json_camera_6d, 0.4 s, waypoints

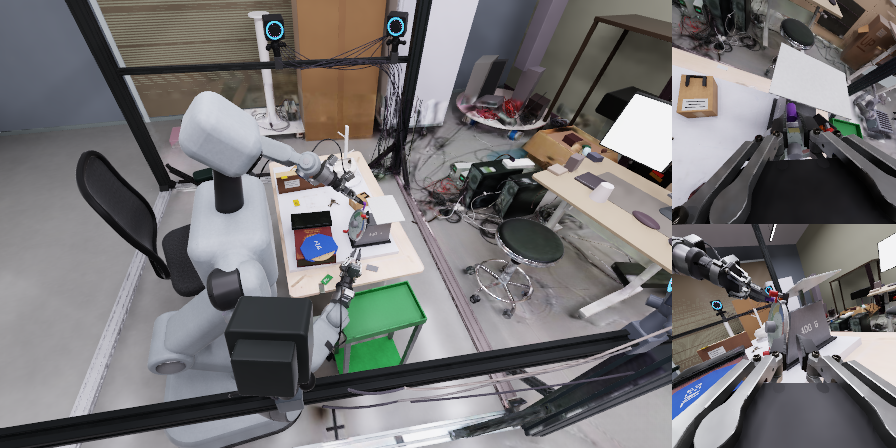R 91 107 1269, 33 -76 57, 90 44 7, 17. L 109 -94 1337, 71 50 49, 37 32 -87, 14. Camera 1070, 1 -71 -71
{"right": {"position": [0.091, 0.107, 1.269], "rotation": [0.297, -0.487, -0.821, 0.898, 0.435, 0.066], "gripper": 0.017}, "left": {"position": [0.109, -0.094, 1.337], "rotation": [0.593, -0.804, -0.045, 0.373, 0.324, -0.869], "gripper": 0.014}}

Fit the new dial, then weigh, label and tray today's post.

{"right": {"position": [0.084, 0.099, 1.276], "rotation": [0.328, -0.509, -0.796, 0.887, 0.455, 0.075], "gripper": 0.018}, "left": {"position": [0.110, -0.093, 1.335], "rotation": [0.599, -0.799, -0.059, 0.366, 0.337, -0.867], "gripper": 0.000}}
